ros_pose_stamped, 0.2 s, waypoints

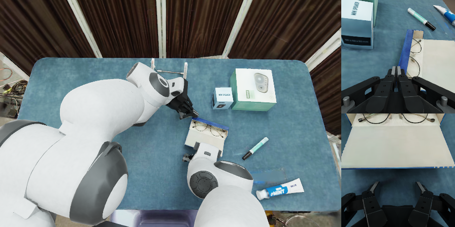R 425 -60 17, 36 -4 -93, -12 -99 0, 60. L 605 2 55, -5 -75 -66, -97 -13 22, 1. Camera 264 35 853, 37 8 -93, 23 -97 1
right_pose: {position: {x: 0.4251, y: -0.0604, z: 0.0170}, orientation: {x: 0.981, y: -0.058, z: 0.183, w: 0.011}}
right_gripper: {position: 0.0604}
left_pose: {position: {x: 0.6046, y: 0.0020, z: 0.0553}, orientation: {x: 0.714, y: -0.566, z: 0.234, w: 0.340}}
left_gripper: {position: 0.0012}

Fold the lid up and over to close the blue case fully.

right_pose: {position: {x: 0.4269, y: -0.0600, z: 0.0303}, orientation: {x: 0.981, y: -0.044, z: 0.188, w: 0.011}}
left_pose: {position: {x: 0.6017, y: 0.0023, z: 0.0505}, orientation: {x: 0.714, y: -0.566, z: 0.234, w: 0.340}}
left_gripper: {position: 0.0000}
